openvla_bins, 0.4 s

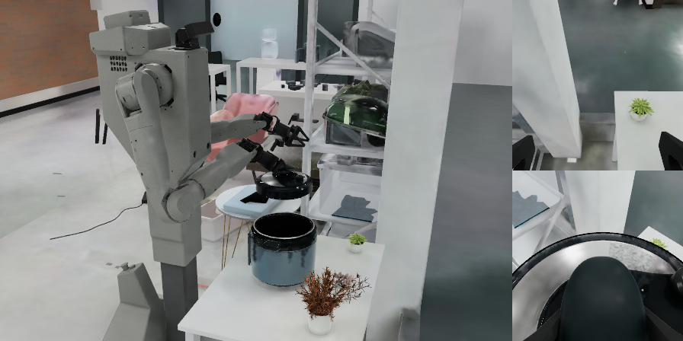R 119 -5 2097, 76 40 51, 40 33 -85, 53. L 223 -131 2242, 87 47 -13, -32 35 -88, 89. Camera 1080, 0 -94 -34

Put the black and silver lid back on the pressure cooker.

126 141 93 128 140 133 35 128 128 128 128 128 128 253
